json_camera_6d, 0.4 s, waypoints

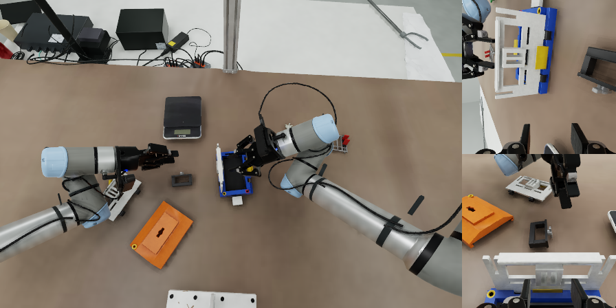R 3 30 664, -83 31 46, -12 -91 40, 44. L -196 11 677, 81 -2 59, -51 48 72, 44. Camera 725, 3 -40 -92
{"right": {"position": [0.003, 0.030, 0.664], "rotation": [-0.539, -0.282, -0.794, -0.115, -0.909, 0.401], "gripper": 0.044}, "left": {"position": [-0.196, 0.011, 0.677], "rotation": [0.295, 0.880, -0.373, -0.506, 0.475, 0.720], "gripper": 0.044}}

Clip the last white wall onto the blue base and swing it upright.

{"right": {"position": [0.003, 0.028, 0.667], "rotation": [-0.601, -0.250, -0.759, -0.009, -0.948, 0.319], "gripper": 0.044}, "left": {"position": [-0.196, 0.011, 0.677], "rotation": [0.296, 0.879, -0.373, -0.507, 0.476, 0.719], "gripper": 0.044}}
